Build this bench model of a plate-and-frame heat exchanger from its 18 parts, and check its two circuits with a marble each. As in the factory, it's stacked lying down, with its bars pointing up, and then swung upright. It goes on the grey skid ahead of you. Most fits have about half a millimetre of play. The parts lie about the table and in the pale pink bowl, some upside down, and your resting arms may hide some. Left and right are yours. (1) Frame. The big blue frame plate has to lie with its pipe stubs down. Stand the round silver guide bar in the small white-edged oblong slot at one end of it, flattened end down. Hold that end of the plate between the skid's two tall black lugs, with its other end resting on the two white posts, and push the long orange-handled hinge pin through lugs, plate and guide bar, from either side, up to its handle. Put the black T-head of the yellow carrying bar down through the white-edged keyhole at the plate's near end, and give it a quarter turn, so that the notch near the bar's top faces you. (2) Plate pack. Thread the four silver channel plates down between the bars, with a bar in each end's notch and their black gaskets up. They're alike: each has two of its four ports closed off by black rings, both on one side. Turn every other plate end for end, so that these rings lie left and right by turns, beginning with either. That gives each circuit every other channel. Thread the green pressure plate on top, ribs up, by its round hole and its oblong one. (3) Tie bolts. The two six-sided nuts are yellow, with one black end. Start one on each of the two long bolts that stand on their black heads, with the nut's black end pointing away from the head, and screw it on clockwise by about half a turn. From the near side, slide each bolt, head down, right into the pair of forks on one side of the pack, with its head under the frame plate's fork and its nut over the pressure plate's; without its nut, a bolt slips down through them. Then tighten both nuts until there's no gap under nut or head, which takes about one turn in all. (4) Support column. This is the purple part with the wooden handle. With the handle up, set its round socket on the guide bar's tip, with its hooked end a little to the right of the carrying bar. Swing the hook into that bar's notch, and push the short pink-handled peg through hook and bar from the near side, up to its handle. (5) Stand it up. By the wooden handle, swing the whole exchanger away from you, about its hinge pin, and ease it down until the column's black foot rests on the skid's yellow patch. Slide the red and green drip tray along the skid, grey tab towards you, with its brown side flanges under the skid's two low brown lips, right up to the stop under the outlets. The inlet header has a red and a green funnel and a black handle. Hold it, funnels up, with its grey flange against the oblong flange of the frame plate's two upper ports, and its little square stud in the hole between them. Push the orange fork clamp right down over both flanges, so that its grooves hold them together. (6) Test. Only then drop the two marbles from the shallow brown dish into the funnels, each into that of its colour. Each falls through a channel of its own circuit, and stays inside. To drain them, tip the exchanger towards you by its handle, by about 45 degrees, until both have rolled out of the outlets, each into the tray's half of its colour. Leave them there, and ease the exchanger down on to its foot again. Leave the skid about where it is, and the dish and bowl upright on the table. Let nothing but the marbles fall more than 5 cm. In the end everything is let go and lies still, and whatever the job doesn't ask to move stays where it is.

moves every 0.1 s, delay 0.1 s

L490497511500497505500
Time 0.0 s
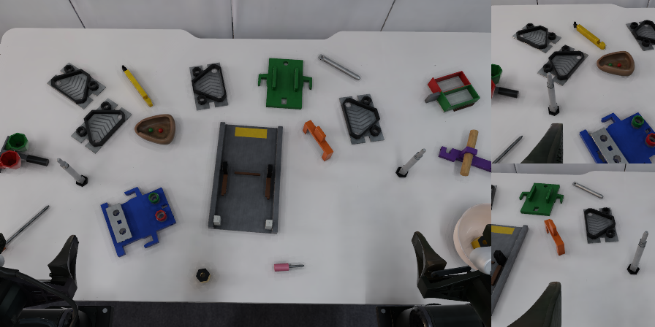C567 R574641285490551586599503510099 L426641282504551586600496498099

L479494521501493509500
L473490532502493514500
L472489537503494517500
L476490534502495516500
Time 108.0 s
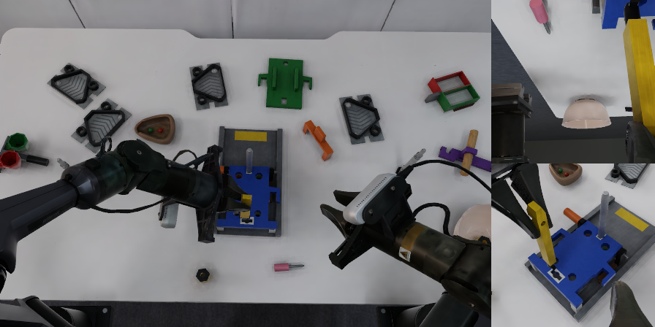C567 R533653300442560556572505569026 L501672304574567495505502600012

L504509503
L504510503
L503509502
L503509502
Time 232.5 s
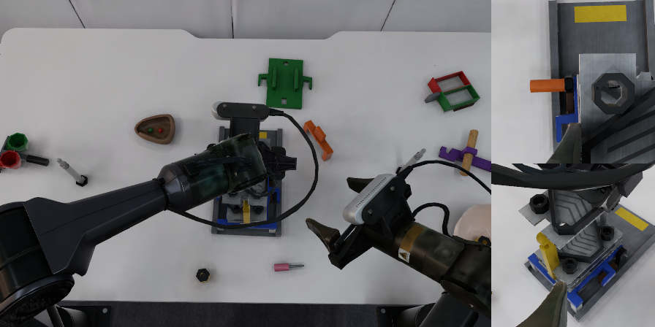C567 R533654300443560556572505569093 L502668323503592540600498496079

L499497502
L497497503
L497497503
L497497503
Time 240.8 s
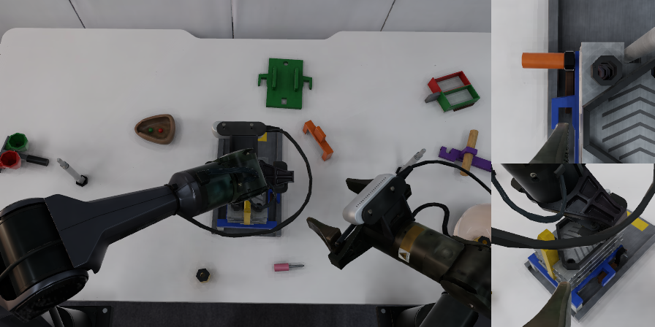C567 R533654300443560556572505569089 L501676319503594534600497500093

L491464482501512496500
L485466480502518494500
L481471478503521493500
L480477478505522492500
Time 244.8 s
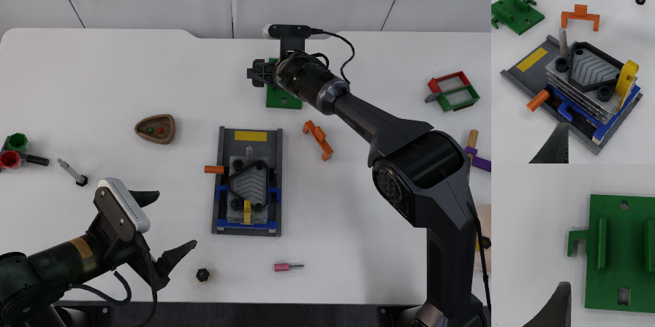C567 R521686385500582557600501498089 L473651292564558550563496423093

R509519517500505499500
R508519518500504499500
R507518515500504499500
R506514513
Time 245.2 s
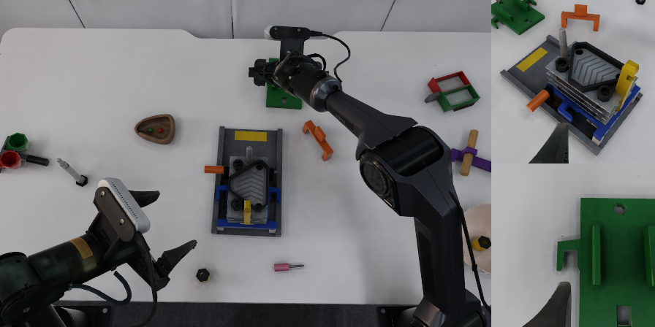C567 R523692389503582557600500495089 L473651292564558550563496423093

R505511511
R504508510
R504507509
R504507509
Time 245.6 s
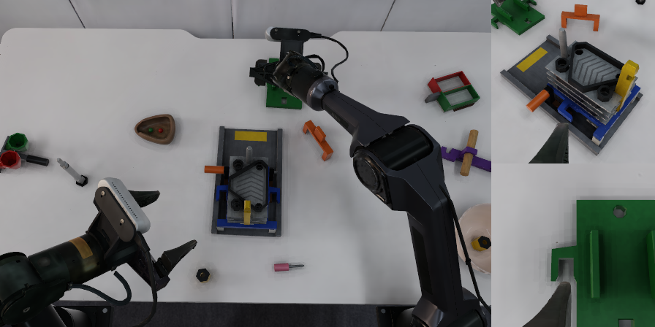C567 R524695392504582557600500493089 L473651292564558550563496423093

R504507509
R503507509
R503505508
R502503506
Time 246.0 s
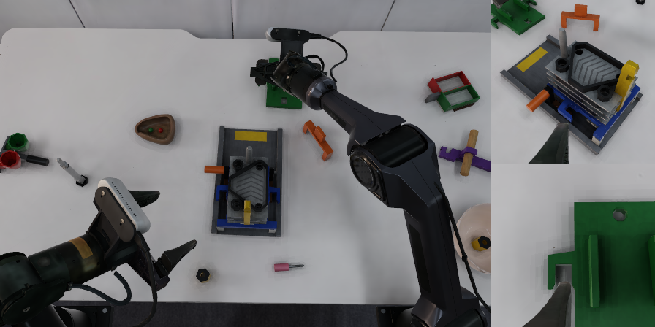C567 R524698393504582557600500492089 L473651292564558550563496423093

R502501504
R502500504
R502499504
R502500503
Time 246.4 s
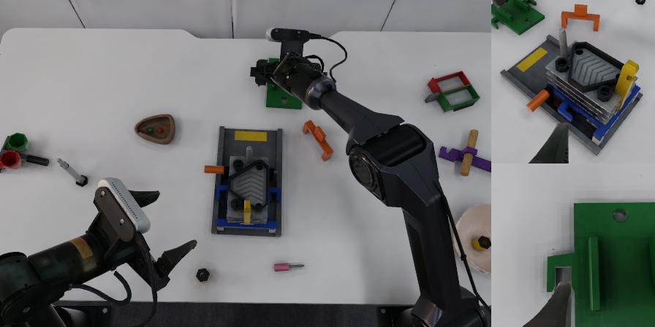C567 R524698394504582557600500492089 L473651292564558550563496423093

R502500502
hold
hold
hold
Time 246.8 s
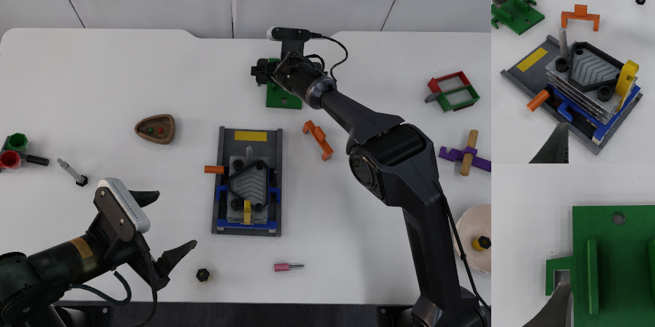C567 R525698394505582557600500492089 L473651292564558550563496423093

hold
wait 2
R500509507500499499500
R501515513
R502517512
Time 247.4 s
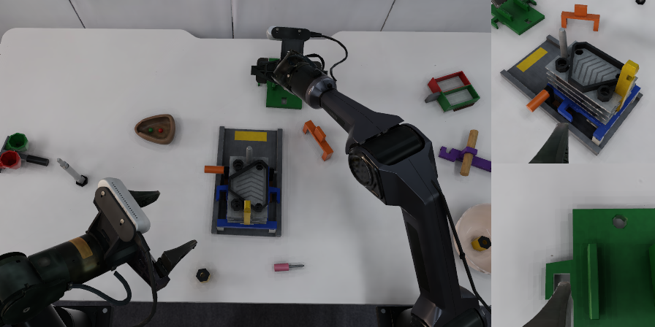C567 R524700396504582558600499493089 L473651292564558550563496423093

R503517510
R503514509
R502512509
R501508506
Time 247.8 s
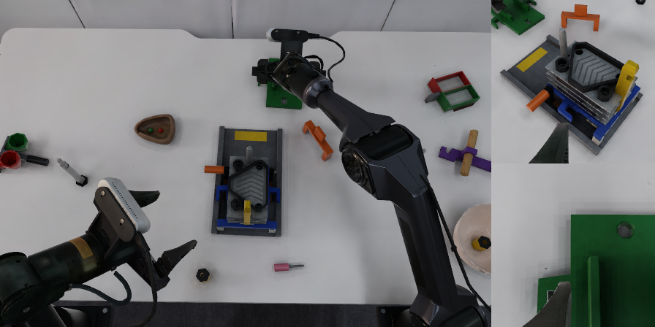C567 R526705400505582557600499493089 L473651292564558550563496423093

R500507504
R500506504
R500507504
R501508504
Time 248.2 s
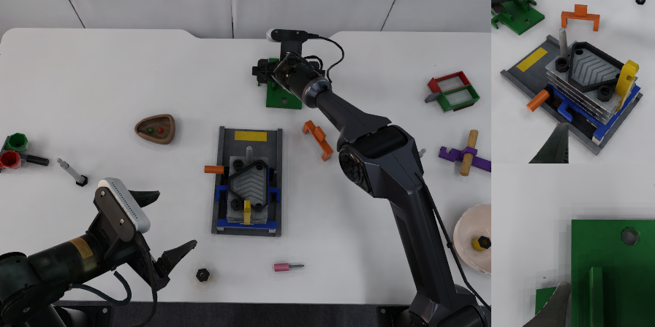C567 R525707402505582558600499494089 L473651292564558550563496423093

R501508504
R501506503
R501503500
R502502499
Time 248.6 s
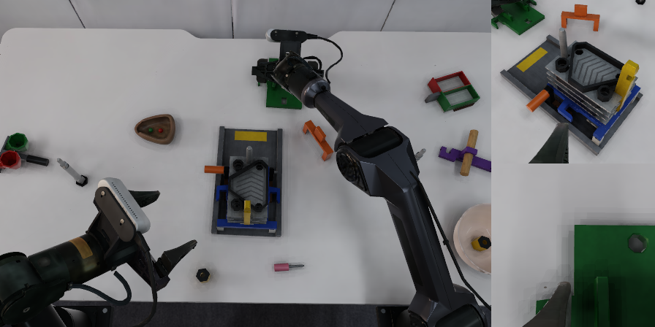C567 R525709403504581558600499494089 L473651292564558550563496423093

R502501498
R502501498
R503502498
R503502498
R502501498
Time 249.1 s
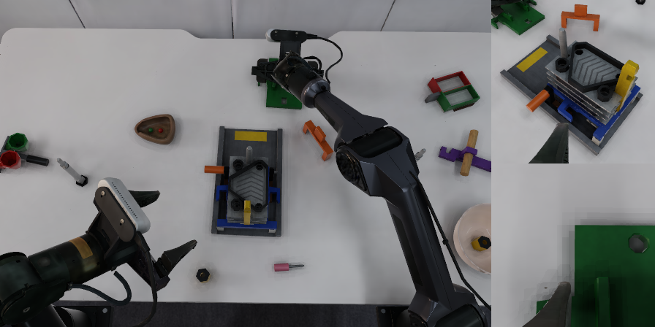C567 R525709403504582557600500494089 L473651292564558550563496423093

R501500499
R501500499
hold
R500500500500500500460
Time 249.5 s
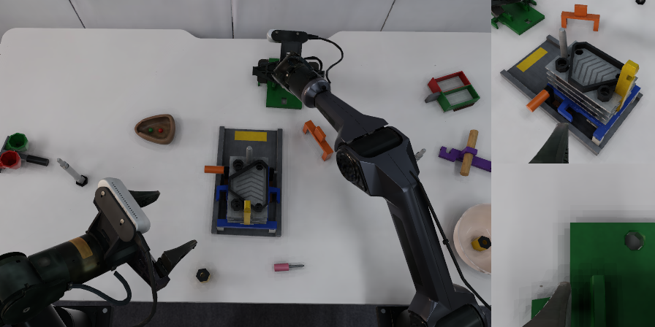C567 R526710403505582557600499493089 L473651292564558550563496423093

R499500500500500500460
R500500500500500500460
R500500500500500500460
R500500500500500500460
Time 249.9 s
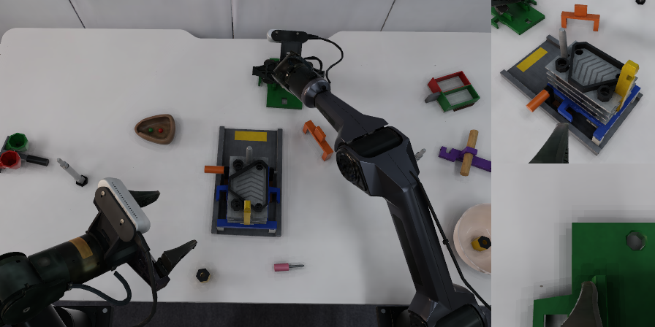C567 R526710403505582557600499493062 L473651292564558550563496423093

R500500500500500500460
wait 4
R500489500
R500477500
R500465499
R498454501
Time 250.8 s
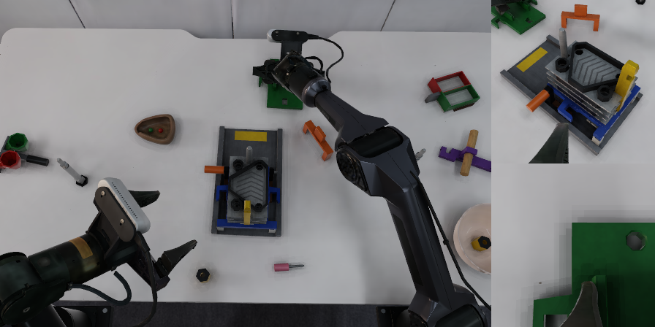C567 R527709401506584554600497492062 L473651292564558550563496423093

R490439498505499502490
R483429494506498504490
R475428483506498504490
R470433474505498504490
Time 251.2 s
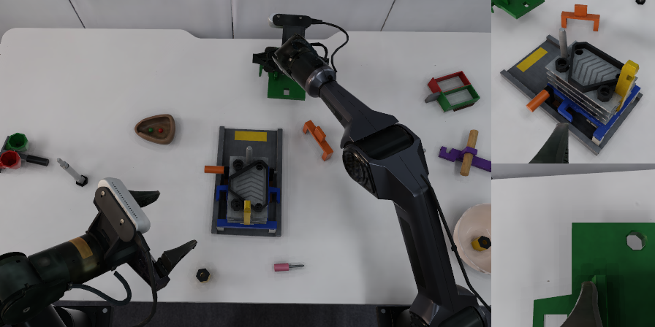C567 R524691400504582557600500493062 L473651292564558550563496423093

R468443464503498504490
R467450459502499504490
R472459460502499503490
R476466462502500503490
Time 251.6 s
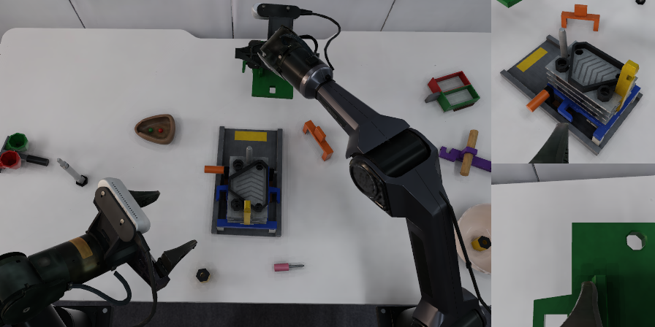C567 R513676387500582557600503495062 L473651292564558550563496423093

R480472465
R483476465
R483479463501500501490
R484480462
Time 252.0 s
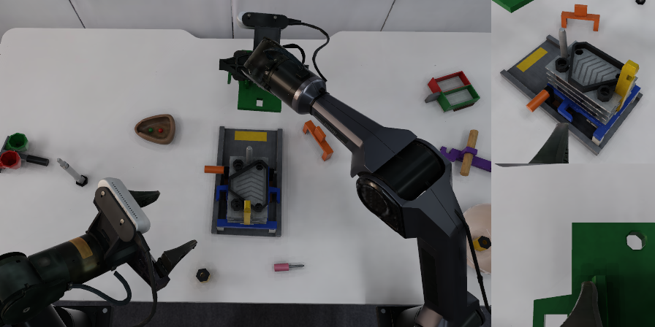C567 R507670375500582557600504495062 L473651292564558550563496423093

R485484460
R487486459501500501490
R488488460
R490491459501500500490
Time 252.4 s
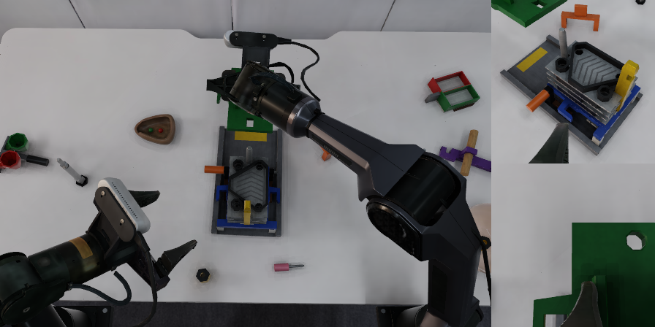C567 R502668361499583555600504496062 L473651292564558550563496423093

R492493458
R493494458501500500490
R496496458501500499490
R499497458
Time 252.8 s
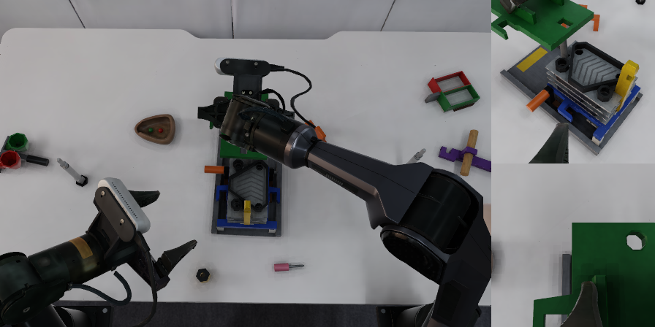C567 R499668347500584554600502497062 L473651292564558550563496423093

R501497461502500498490
R502496473
R503495478
R504494481
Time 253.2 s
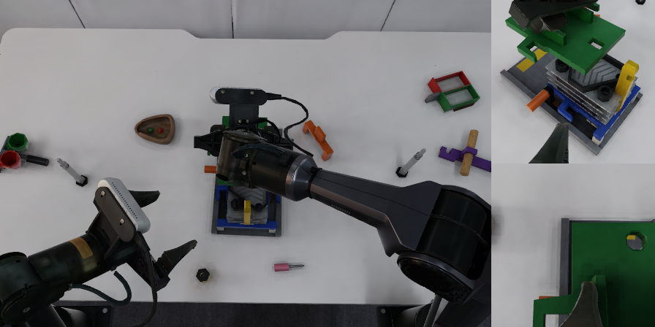C567 R500669336501584554600500497062 L473651292564558550563496423093

R505494482502500499490
R504494484
R504494487
R504494489
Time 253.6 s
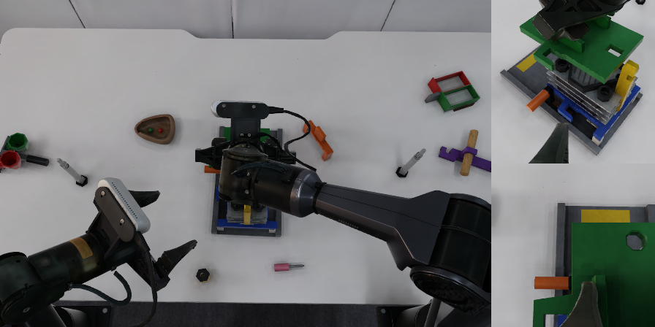C567 R501669330502584554600499498062 L473651292564558550563496423093

R503494491
R503495492
R503495492503500500490
R503495492
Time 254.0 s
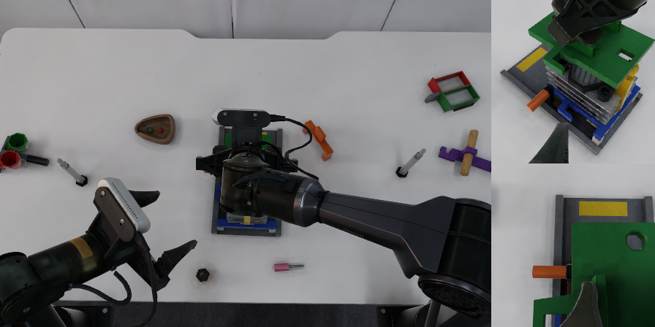C567 R501669327502584554600499498062 L473651292564558550563496423093

R503494495
R502494498
R502494500
R502494501
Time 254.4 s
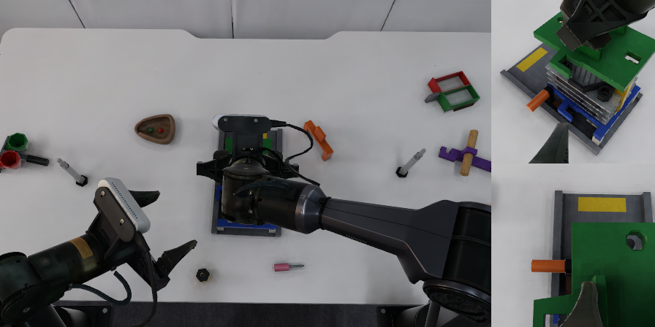C567 R501669325502584555600499498062 L473651292564558550563496423093

R502494501
R502495501
R502495501
R501497500
hold
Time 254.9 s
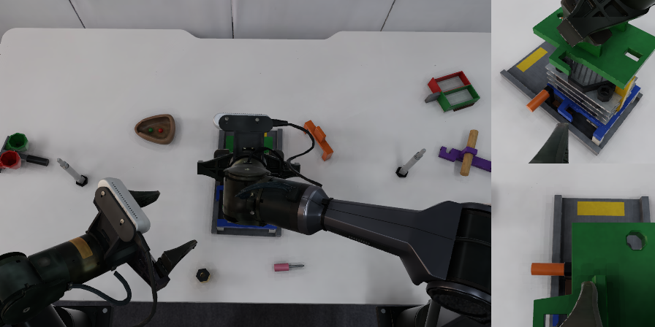C567 R502667326502583556600499498062 L473651292564558550563496423093

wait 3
R499503500
R498507500
R498510500
R498512500
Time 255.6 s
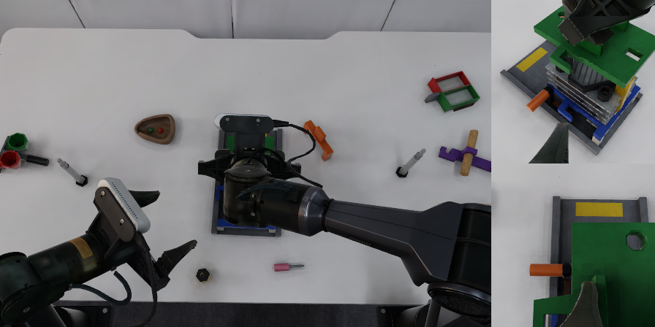C567 R502668325503582557600499497062 L473651292564558550563496423093

R496511500
R495511500
R495511500
R496513500
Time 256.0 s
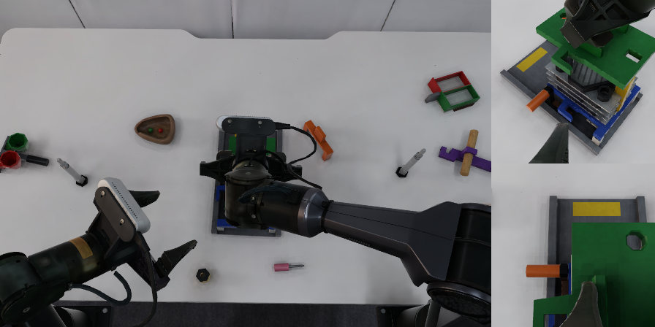C567 R503668326503582557600500496062 L473651292564558550563496423093

R496515500
R497516500
R498518499
R499518499
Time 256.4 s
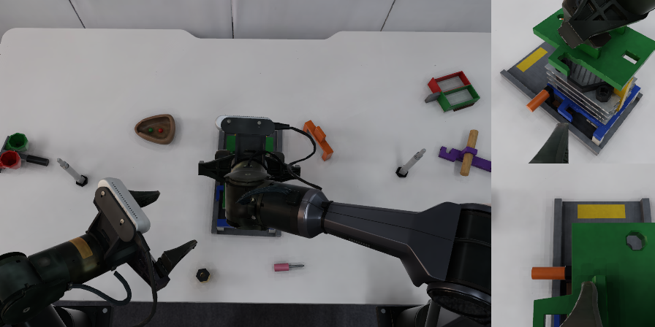C567 R502668326501581558600501496062 L473651292564558550563496423093

R499517499498498498490
R499517499498498498490
R499516498498499498490
R500516498497499498490
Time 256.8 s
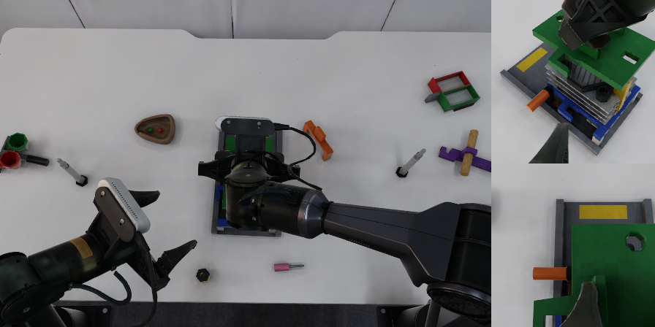C567 R502669326500581559600502497062 L473651292564558550563496423093

R500516498497499498490
R500515499498499498490
R501513498498500498490
R503511498498500497490
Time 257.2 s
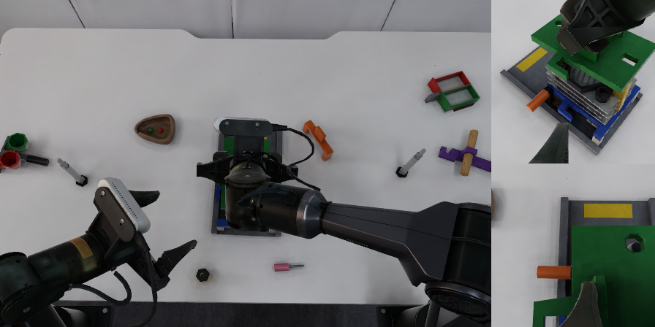C567 R500670326499581558600502498062 L473651292564558550563496423093

R503508497
R503507497
R503506497
R503506498
R502506498
R502506497
R502506497
R502506497
R502506498
R502506498
R502506498
R500501499501501499490
R498496501504502500490
R498497501504503499490
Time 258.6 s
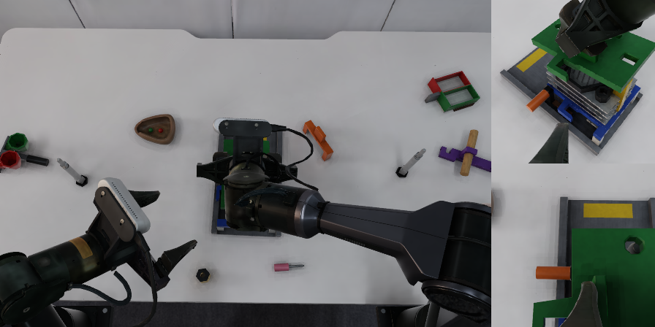C567 R500671326500581559600502498062 L473651292564558550563496423093

R499498500505504499490
R499499500505505499490
R499499499505506500490
R498500499504506500490
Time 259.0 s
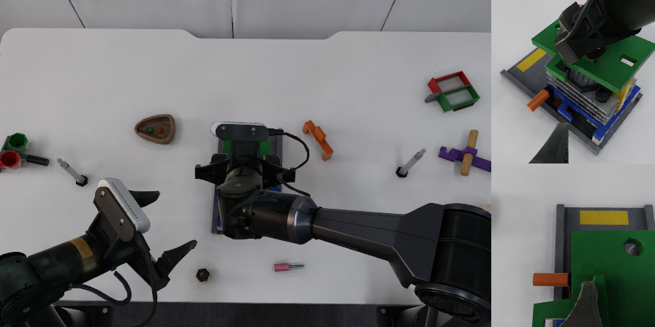C567 R500671326504577564600499496062 L473651292564558550563496423093

R497500499504506501490
R496500499503504502490
R496501498501503503490
R497501497500502503490
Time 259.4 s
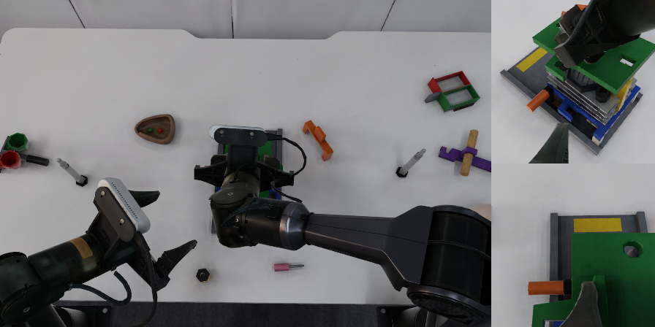C567 R501670327507574567600498493062 L473651292564558550563496423093

R498501496499502502490
R499501496
R500501496
R501501495
R502502495
R501503495
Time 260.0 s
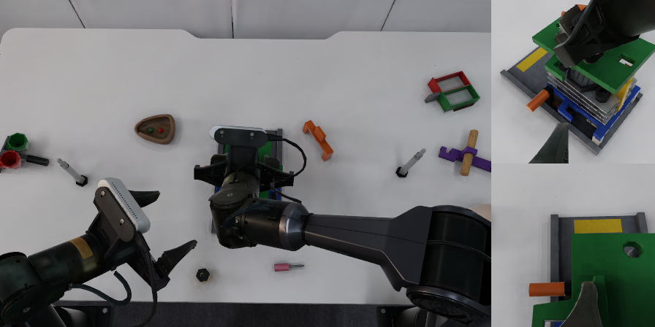C567 R501670327507574567600498492062 L473651292564558550563496423093

R500504496
R500505496
R499507496
R500506496
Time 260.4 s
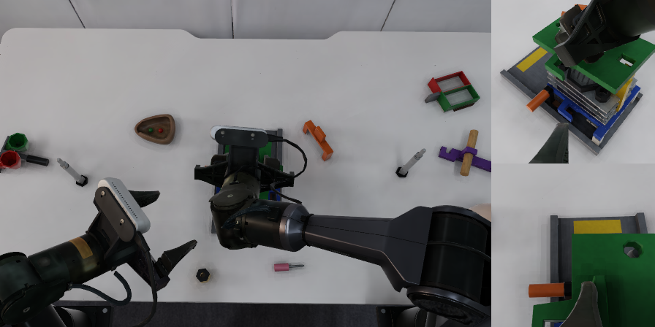C567 R501670327507574567600499492062 L473651292564558550563496423093

R500506496
R500506496
R500506496
R500506496
R500506496
R500506496
R500506496
R500506496
R500506496
R500506496
R500506496
R500506496
R500500499502501500490
R500494501506501499490
R500495500507502499490
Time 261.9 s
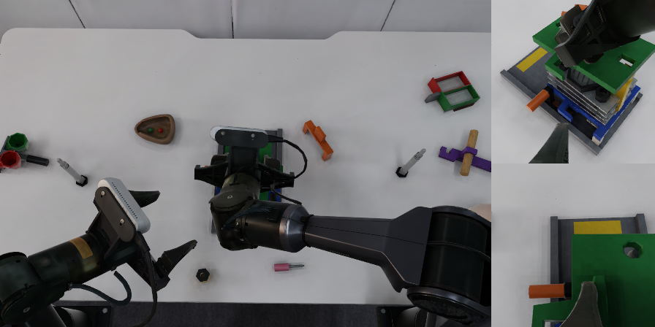C567 R501670327507572569600498492062 L473651292564558550563496423093

R499496500508502500490
R500496498506502501490
R500497497504502502490
R500497496502502502490
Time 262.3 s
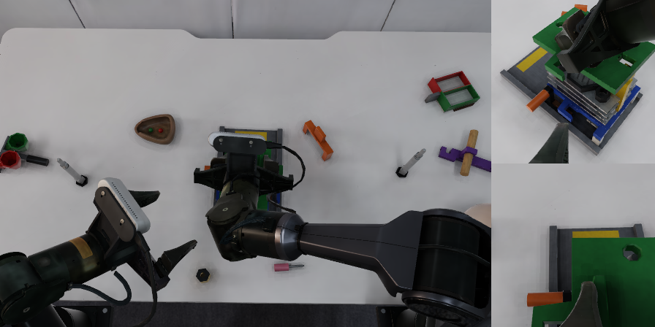C567 R501670327508568573600498492062 L473651292564558550563496423093

R500497495
R501498494
R501498493
R500499493
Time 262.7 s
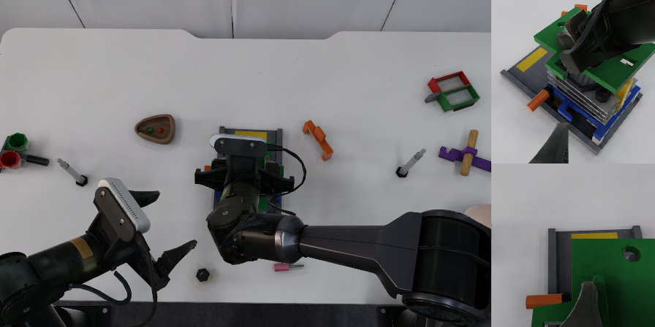C567 R501670326508567574600498491062 L473651292564558550563496423093

R499500494
R498500495
R497501495
R497501496
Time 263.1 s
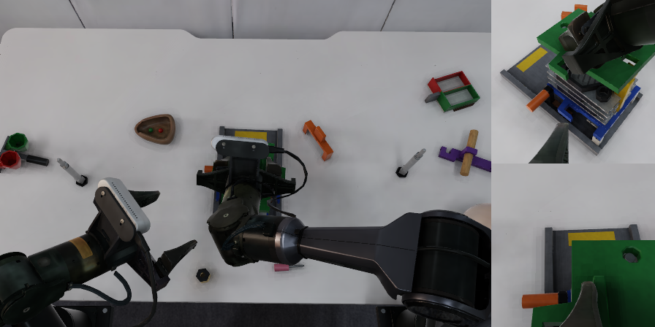C567 R502671326509567574599497490062 L473651292564558550563496423093

R496501496
R496502496
R495502497
R495501497
